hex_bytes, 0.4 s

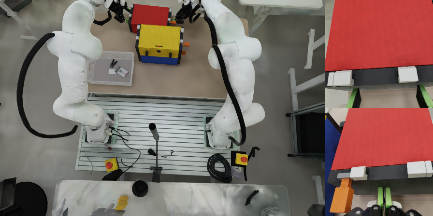R 67 1094 837, -78 62 -8, 11 26 96, 1. L -223 1098 872, 66 74 -8, -12 0 -99, 77. Camera 1164, 0 98 22, 100 0 0

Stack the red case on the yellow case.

8DB7D27C7800800800FF38D77FF7A08008008000F9
